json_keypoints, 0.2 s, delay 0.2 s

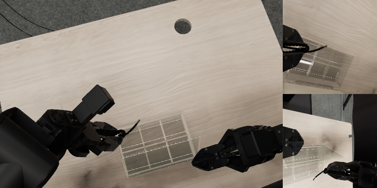R 193 -72 164, 1 74 -67, 100 -1 0, 0. L 303 94 85, -2 -50 -86, -92 -32 21, 22. Camera 156 66 956, 26 -7 -96, -27 -96 0
{"right": {"points": [192.2, -161.1, 244.5, 182.9, -72.1, 164.0, 202.9, -72.3, 163.9]}, "left": {"points": [305.9, 153.8, 189.0, 283.7, 86.9, 89.7, 322.3, 100.3, 80.8]}}

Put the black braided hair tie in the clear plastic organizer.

{"right": {"points": [192.5, -160.3, 244.7, 182.9, -71.2, 164.2, 202.9, -71.4, 164.2]}, "left": {"points": [320.2, 102.0, 182.6, 287.2, 39.4, 84.6, 314.9, 42.2, 77.7]}}
